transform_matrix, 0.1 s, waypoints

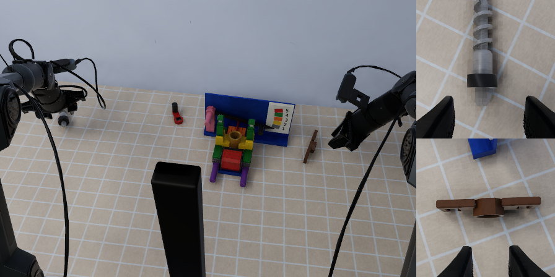R 482 -261 68, 14 47 -87, 95 -30 0, 27. L 474 432 69, 41 19 -89, 44 -90 2, 47. Camera -191 -49 766, 67 10 -74, 15 -99 0
right matrix: 0.263 0.954 0.144 0.482 0.833 -0.300 0.466 -0.261 0.487 -0.003 -0.873 0.068; gripper: 0.027
left matrix: 0.795 0.443 0.414 0.474 0.400 -0.897 0.189 0.432 0.455 0.015 -0.890 0.069; gripper: 0.047

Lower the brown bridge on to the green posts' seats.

right matrix: 0.239 0.960 0.145 0.485 0.839 -0.280 0.467 -0.257 0.489 0.010 -0.872 0.067
left matrix: 0.799 0.444 0.406 0.469 0.396 -0.896 0.201 0.435 0.453 0.000 -0.891 0.067; gripper: 0.048
